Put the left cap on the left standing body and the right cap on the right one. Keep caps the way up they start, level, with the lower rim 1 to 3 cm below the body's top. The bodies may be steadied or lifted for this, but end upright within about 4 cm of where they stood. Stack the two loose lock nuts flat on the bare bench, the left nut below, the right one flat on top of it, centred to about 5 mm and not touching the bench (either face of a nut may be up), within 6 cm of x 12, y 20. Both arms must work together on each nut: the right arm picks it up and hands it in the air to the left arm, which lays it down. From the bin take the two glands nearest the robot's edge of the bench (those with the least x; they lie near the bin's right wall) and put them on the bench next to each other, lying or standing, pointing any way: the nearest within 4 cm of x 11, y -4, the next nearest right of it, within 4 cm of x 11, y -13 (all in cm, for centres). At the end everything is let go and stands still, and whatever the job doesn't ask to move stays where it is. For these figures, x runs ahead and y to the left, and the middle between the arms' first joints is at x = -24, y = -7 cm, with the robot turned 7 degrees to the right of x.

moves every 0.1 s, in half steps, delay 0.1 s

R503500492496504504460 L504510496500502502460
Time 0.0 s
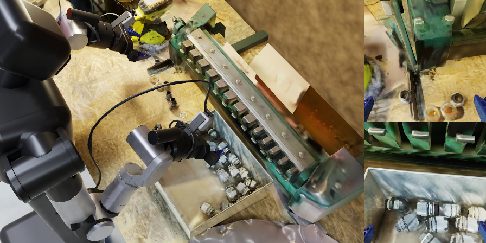C559 R523779402561560552566499424104e440773340 L468777497576557531538500408104e371774451

R504502481493510511460 L507518493499506506460
R508502467490518517460e559486490 L514542484498514514460e487488550
R510506459488522521467e575478484 L522558480498518518467e489484566
R507502475491512513479 L515542486499512512479
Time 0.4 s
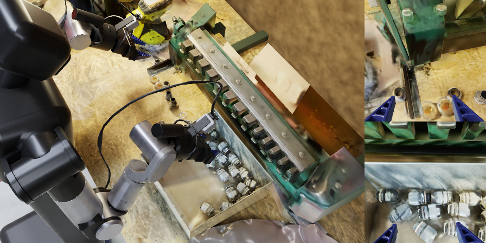C559 R524780397559569542557501418053e446771339 L470783494574562526532501405053e370773456

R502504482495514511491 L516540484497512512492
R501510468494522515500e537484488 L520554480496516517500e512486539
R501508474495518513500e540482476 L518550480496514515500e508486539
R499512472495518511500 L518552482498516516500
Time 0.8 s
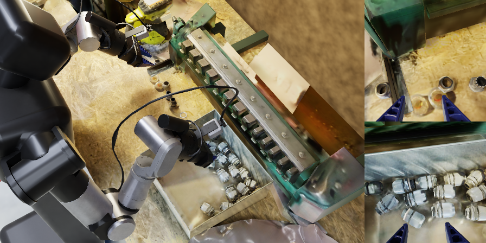C559 R525782391557576532546503411038e455768337 L474792491570570517522501403039e371770463

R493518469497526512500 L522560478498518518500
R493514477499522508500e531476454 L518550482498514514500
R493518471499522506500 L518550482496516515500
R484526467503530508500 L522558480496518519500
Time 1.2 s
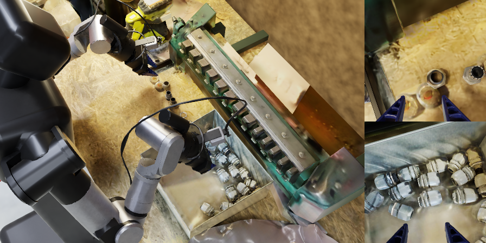C559 R524784385556580522530505405038e460765331 L478803487563577508511501401039e376769467

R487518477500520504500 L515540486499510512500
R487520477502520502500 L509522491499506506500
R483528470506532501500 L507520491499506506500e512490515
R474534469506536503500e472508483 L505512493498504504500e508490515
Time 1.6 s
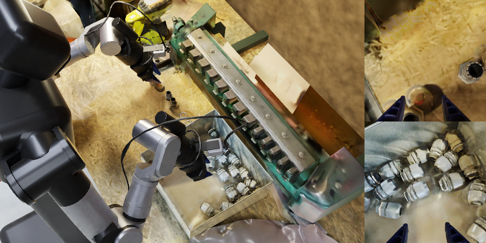C559 R522789379557581513510508401038e459764326 L480811484557582502503500400039e381767469

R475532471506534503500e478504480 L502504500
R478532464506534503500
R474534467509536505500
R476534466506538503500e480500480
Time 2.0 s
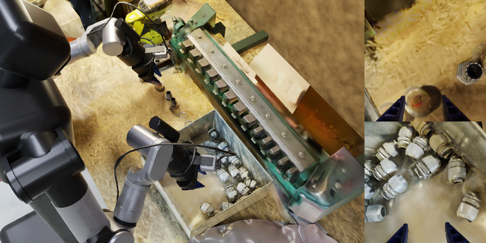C559 R518795373557582502483514402038e453766324 L481812484556583501502500400039e382766471

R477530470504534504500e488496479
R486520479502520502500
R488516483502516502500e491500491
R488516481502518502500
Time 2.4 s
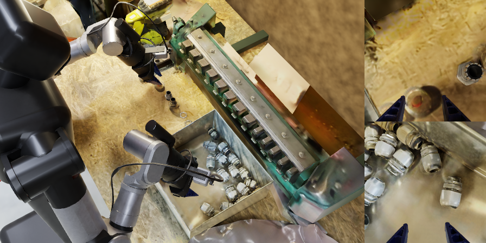C559 R514800368556583494463518409038e451765320 L481812484556583501502500400039e382766471

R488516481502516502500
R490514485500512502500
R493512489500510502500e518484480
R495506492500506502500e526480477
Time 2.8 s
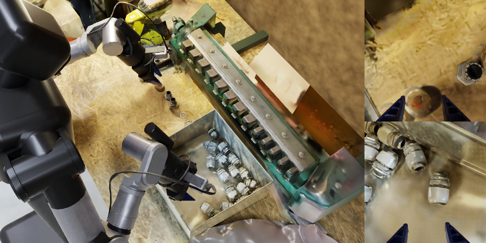C559 R512803365554583490454520414038e450765318 L481812484556583501502500400039e382766471

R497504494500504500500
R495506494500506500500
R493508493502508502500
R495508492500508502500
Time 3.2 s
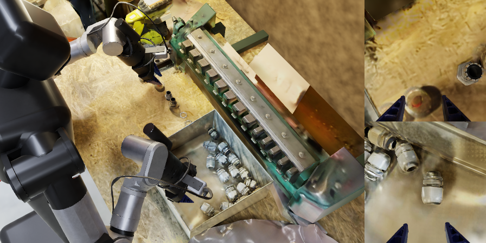C559 R511804363554583488450520416038e453762315 L481812484556583501502500400039e382766471

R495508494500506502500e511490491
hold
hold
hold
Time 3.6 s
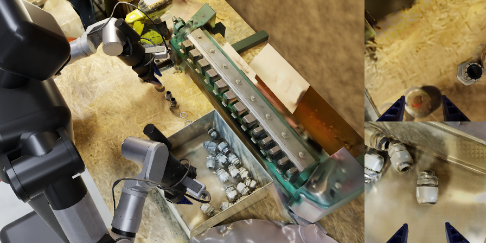C559 R511805363553584486447520418038e454761314 L481812484556583501502500400039e381766471

hold
L486498504
L475498509
L452496519
L436492523502502502500
L440492523
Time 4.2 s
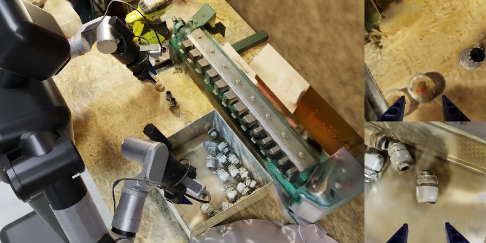C559 R511805363552584486447520418038e454761314 L474811486556583501502500400039e376766472

L452492519
L458494517
L462496516
L469496511
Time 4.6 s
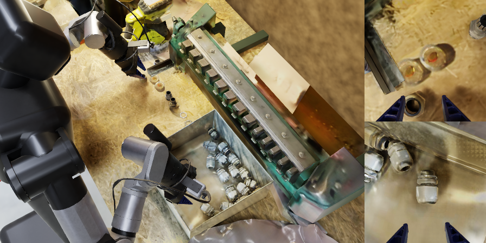C559 R511805363552584486447520418038e454761314 L465809490556583501501501400039e367766473

L473496511
L479498508
L487500505
L489498505
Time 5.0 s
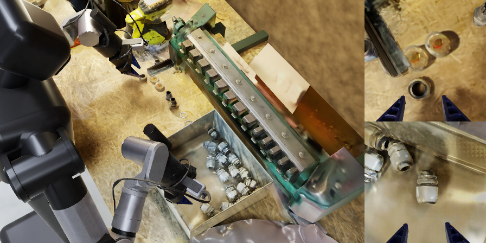C559 R511805363552584486447520418038e454761314 L460809491556583501501501400039e363765474

L489498505
L487498507
L487498505
L487498505
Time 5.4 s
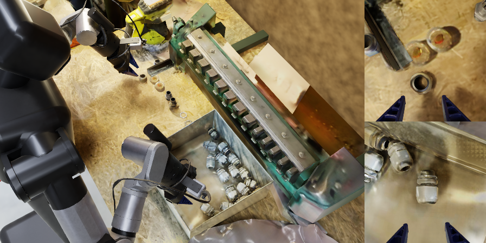C559 R511805363552584486447520418038e454761314 L458808492556583501501500400039e361765474

L490500503
L494500503
hold
hold
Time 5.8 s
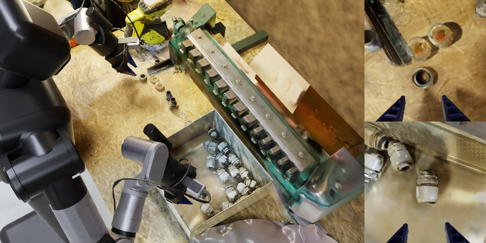C559 R511805363552584486447520418038e455760314 L457808492556583501501501400039e360764474

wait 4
R508508497496502504500 L508510501500508500500
R515518494493504511500 L514518500500514500500
R531530491484504518500e578458514 L524534501498520500500
R537542492481506524500e578464536 L532546501498526500500
R537536490486506516500 L520544502500516500500
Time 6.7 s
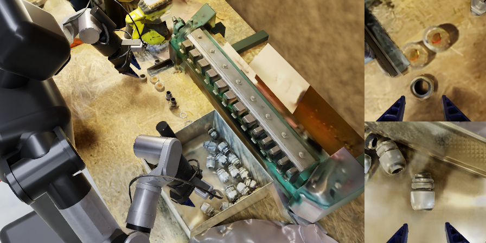C559 R514810361542588479443508418038e465756315 L461813492556583494488500401039e362764475

R525530491493502507500 L508536501
R513530493 L502530498
R511530495e511486493 L500528498
R509526493e515482488 L500518496
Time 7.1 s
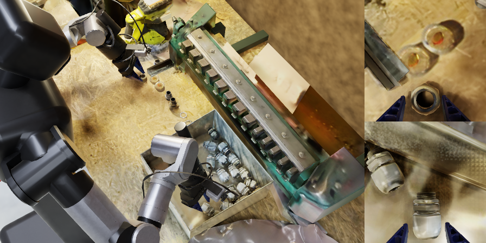C559 R519816360537589474441501419038e470753319 L463819493556582492484501401039e365764476

R511520491 L500508496
R504512498 L500502498500500502478
R502506500 L500502498500500502478
L502502498498500500487
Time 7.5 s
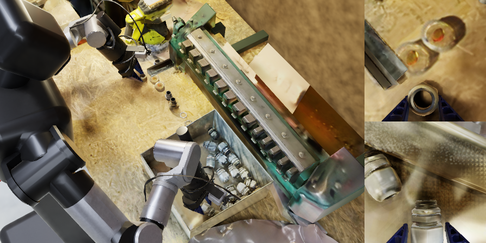C559 R520820358537589473441500419038e471751317 L462821493555583492484501401030e365764475

L502502498498500500489
L500502498500500500489
L500502498500500500489
R498500502500500500471
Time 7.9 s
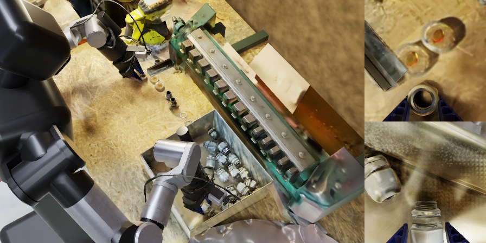C559 R521820358537589473441500419038e471751317 L463821493555583491484501401029e365764475

R498500500500500500471
R500500500500500500483
R500500500500500500483
R500500500500500500483
L500488498
L498476498
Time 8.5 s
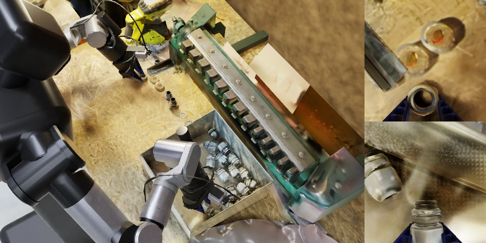C559 R520820359537589473441500419027e472751317 L462821493555583491484500401029e365764476

R496492502e515482494 L502448504502506500490
R492482505e519478494 L505428508502510498490
R497480506 L509434509504508498490
R491470513504498500490 L525460487504512498490
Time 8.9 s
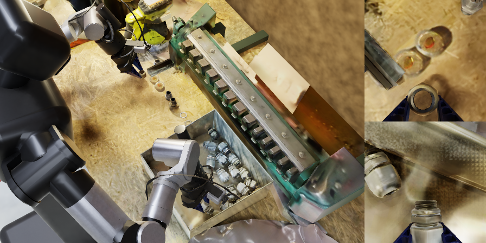C559 R519818359537589473441500419027e474749317 L462812492554583488480499402029e366762479

R486454520506494499490 L544472463502520498490
R488452521506494497490e523468489 L546478459500522498490
R493458527510490495490e524460481 L548486459502520498490
R499462530513484493490 L549496454502518500490
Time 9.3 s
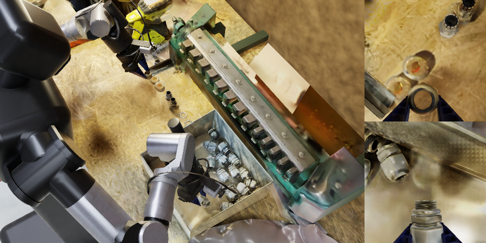C559 R517810363539590478444504417027e476745315 L469807485553583482467500405029e373760481

R495464531515482494490 L553498448500518500490
R495468529515484494490 L553496452502518500490
R497470530515484492490e507462471 L553498454502520500490
R497472530515482494490e507458471 L553498452502520498490
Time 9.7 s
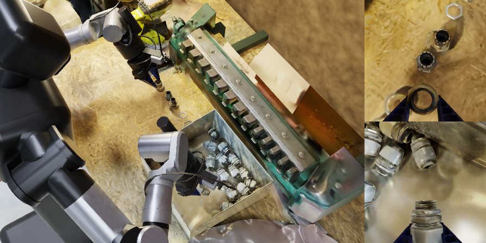C559 R516803369545589493455516412027e477740310 L480807474549583475455500411029e384760480

R496468537515480492490 L553500452500518498490
R495466545517480492490 L555500452500518498490
R496474537513484493490 L542498465502514500490
R497476543513484493490 L526502479502510500490
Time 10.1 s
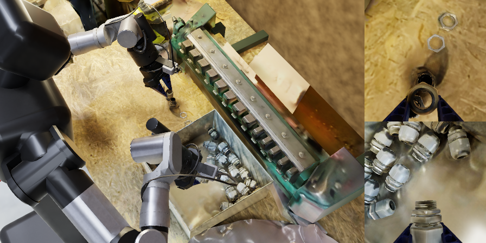C559 R515797377549587509468528409027e477735306 L490808464546583468444499417029e395758477

R494472559515480490490 L517506488502506500490
R496474553513482493490 L513506493500504498490
R494478555511482493490 L510498497
R495476563513482491490 L504496504
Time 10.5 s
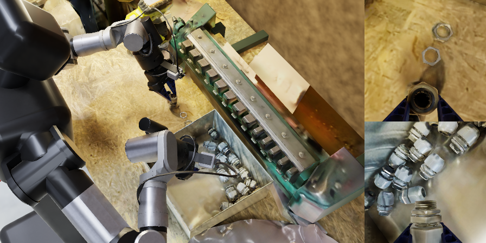C559 R514793388552582524482538409027e477735305 L492810461545583466440500420029e399757476

R493476565513482491490 L504494502
R496486535508490495490 L504494502
R497488528506492495490 L504494504
R496486533506492495490 L504494504
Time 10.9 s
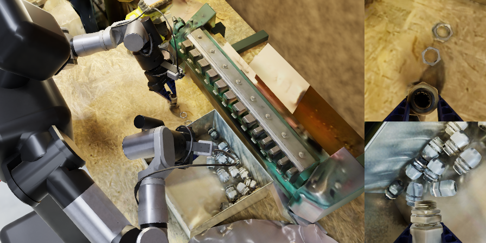C559 R514789397553578534492545411027e477736308 L493810461545583466440500420029e399757476

R494486537508490495490 L504496504
R497488528506492495490
R498492522504494498490
R498492518504494498490
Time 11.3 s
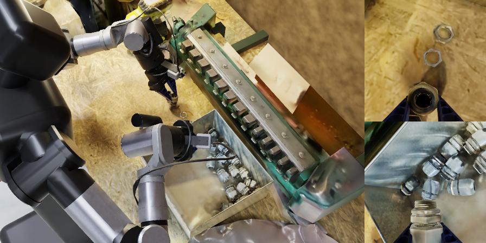C559 R513787403553575540499548412027e478738309 L493809461545583466440500420029e399757476

R499496510e494510503
R499496508e494512505
R499496510502498498490
R501494512
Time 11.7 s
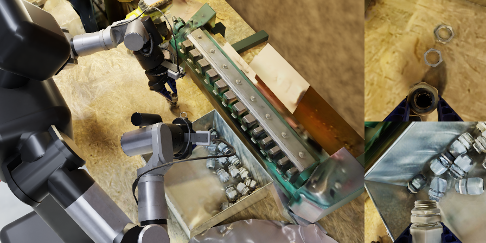C559 R512786406553573542501549413027e477739310 L493809461545583466440500420029e399757476

R499496512504496500490
R499496510
R502498504
hold
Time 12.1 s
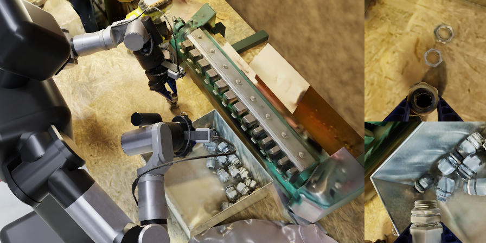C559 R512785408553572545503551414027e477740311 L493809461545583466440500420029e399757476

hold
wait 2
R491500509502496500490 L496502502
R484500518502492500490 L492502505
R466500536504486502490 L490506503
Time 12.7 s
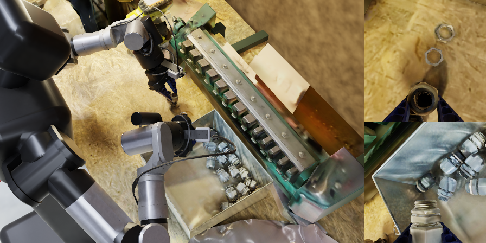C559 R512785409552572546505551414027e478740312 L493809462545583467440501420029e399757476

R453498551506482503490 L494508501
R459498545504486504490 L496508500
R462498542504486504490 L498508498
R455498549506482503490 L498510498
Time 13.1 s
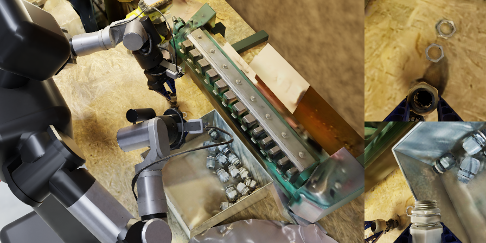C559 R504785417545572553513554417027e478743315 L492810463545583467440501420029e398757476

R452498554507480505490e495526529 L498512496
R450504554504482504490e494530535 L498514496
R452506554504486504490 L497516494
R449508552502484504490 L495518494
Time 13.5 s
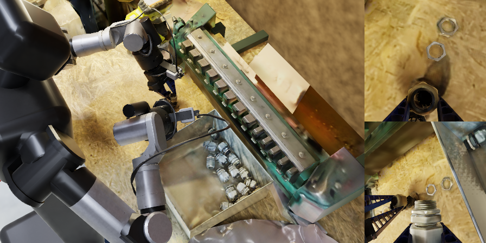C559 R494785428536570561522558421027e478747322 L492812463546583467440501420029e398757476

R453516547500488502490 L495518494
R450526544496490500490 L498516496
R448532540494492501490 L497514494
R454536537492496499490e478534559 L497510494
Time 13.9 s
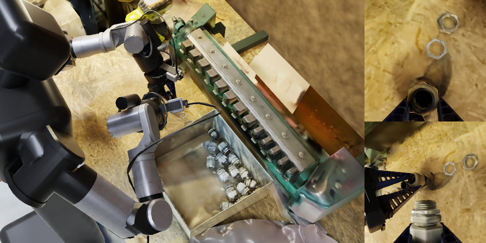C559 R483790438529572563528557423027e477752331 L492815463546583467440501420029e398758475

R453544533488498497490e471536564 L497506494
R451546531488500497490 L497504494
R453546531488500497490 L497502494500500502514
R453548529486500498490 L497502494500500502509
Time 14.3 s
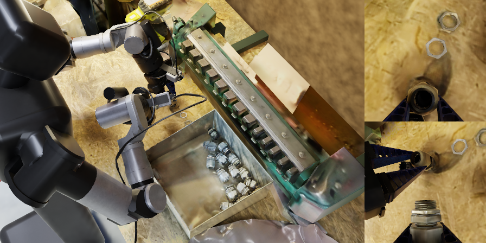C559 R474798445530576558529550419027e472759344 L492815463545583467440501420030e398758475

R457546529486500498490 L500500496500500500506
R464554524486500498490
R472564517486502498490
R481554510488502497490
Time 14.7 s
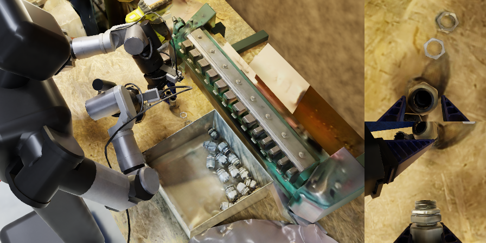C559 R465809450532581550530541414027e466761355 L492815462545583467440501420038e398758475

R492542505494500497490 L500488500
R502538502496500498490 L500476500
R500534498 L497454508
R498526500 L496438517500494498500
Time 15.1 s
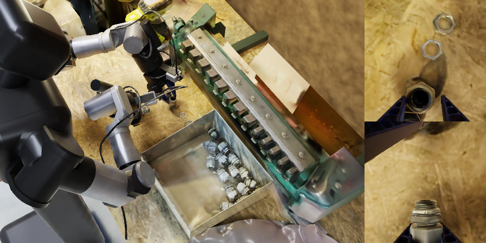C559 R464817451533583546530536412027e464762359 L491813462545583467440500420038e397758476

R498514500e508494503 L488454534500480498500
R500506498e515490504 L477478545500468498500
R504500500500500498516 L465498552500464498500
R502500500500500500516 L468498554500464496500
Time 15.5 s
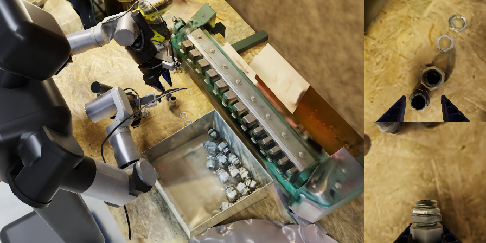C559 R463820451533583545530536412028e465762359 L488805469550583474455500411038e392759478

R502500500500502500512 L468500556500464498500
L468498556500464498500
R497488494e512490503 L466498556502462498500
R491478489e516490500 L466500558502462498500
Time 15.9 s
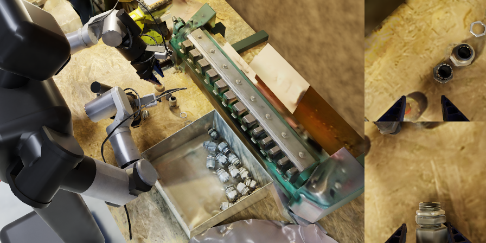C559 R463820451533583545529536411041e465761359 L481806480556582489480500402038e382762477

R494456481502498500500 L470502556500466498500
R499442472504498500500 L472504557500468498500
R504450477 L480504542500478500500
R518456482510496501500 L484506540500480500500
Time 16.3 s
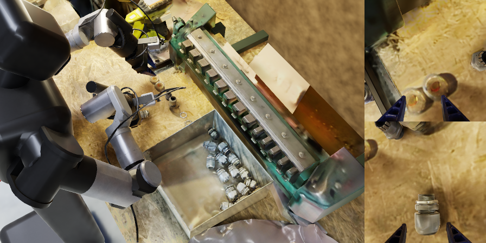C559 R463811447533582546530537412041e469759356 L475806491558581503504501400038e376764475

R540452482514496502500 L483508548498478500500
R554450476514498502500 L480512555498476502500
R527468489508498501500 L488506536500484502500
R529470489508498501500 L489508531500486502500
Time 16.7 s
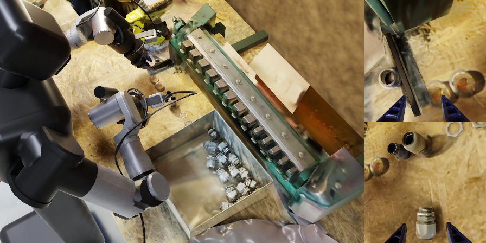C559 R470802443531579553532544416041e475756346 L472808500556582511518500402038e375765475

R536460484512496501500 L487512544500480502500
R556450478514498500500 L484514554500476502500
R529470487508498501500 L491508531498486500500
R534474482506502499500e502490464 L500508518
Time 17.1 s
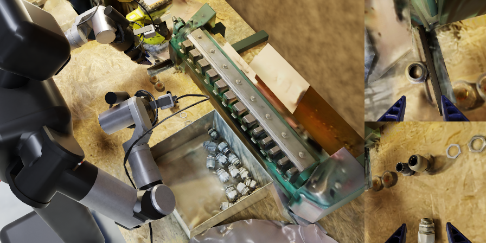C559 R478795440529575560533551421041e479751337 L469810508553583518531500405038e375765474

R539468474508500499500e503484451 L504510518500496500500
R557462466508502497500 L504514520500494502500
R532478478 L505508511
R533486472500504496500 L507508507
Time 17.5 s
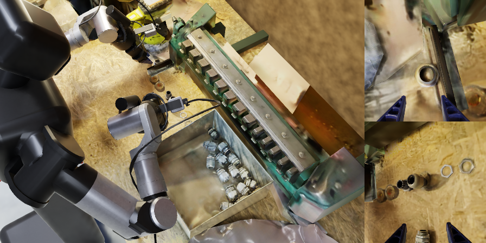C559 R486788435530572563534554423041e480747328 L470813511552583519534500406038e376765475

R540488459498508496500 L511512507
R555486450497510494500 L513516505
R529492473500506496500 L508510503
R529496469495508494500e492498481 L506508503
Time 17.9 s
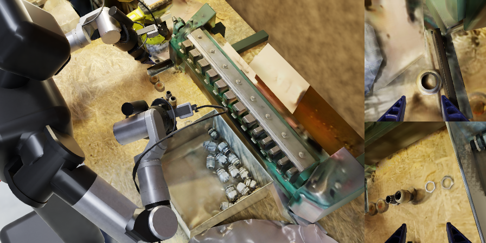C559 R494786428536571561532552421041e481743321 L472815512552583519534500406038e378764475

R537500454491510493500 L509510505
R550500444491512491500 L510512503
R530500465493508495500 L506506501
R528502465493510495500 L504502502502498500500
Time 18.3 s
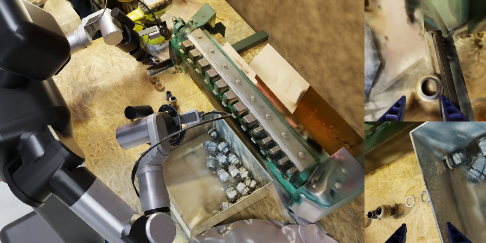C559 R502786419543572554529546416041e480740317 L473817512552583519534500406038e379764474

R539502453491512493500 L504500504
R548504440489514493500 L504498502500498498500
R528502465494508497500e492500485 L502498504
R526508461492510497500e491504491 L500498504500494500500
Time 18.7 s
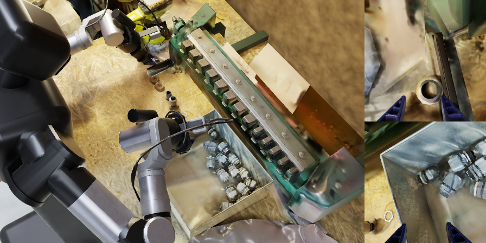C559 R510786410550573547524540412041e480738313 L474817513552583520535501406038e379765474

R531514448488514497500 L496500504500490500500
R541516435483518496500 L498498504500488500500
R526510461490512497500 L496498502500492500500
R520514460490512499500 L496498504500488500500
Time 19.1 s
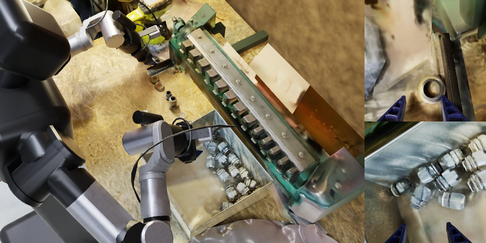C559 R516788401556575536517532407041e479737311 L473818513551583524541501409038e380765473

R522524445484514500500 L491498509500478500500
R526528439480516500500 L493498507500478500500
R522530439480518502500 L491498509500476498500
R522532439480520502500e499512508 L491498509500472498500
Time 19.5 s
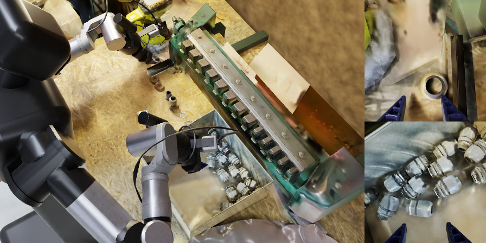C559 R520793390558578521507521402041e480737311 L472817515547583531554501416038e381766470

R515530450482516502500e499512510 L491500507500478500500
R513532450482514504500 L494498505498486500500e503496506
R516532444480516504500 L497496506500488500500e501494510
R514528448482516504500 L497498506502490500500
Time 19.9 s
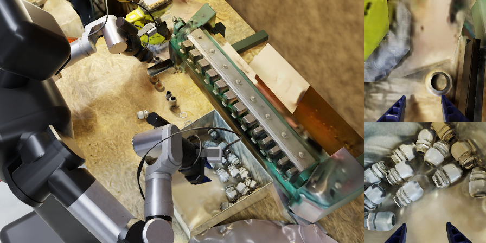C559 R524799379558581503495507400041e480738313 L470817516542583537566500425038e382767468

R512524459484514502500
R510522465486512502500
R507518471490510503500
R507514475492508501500e513486505 Le498494514
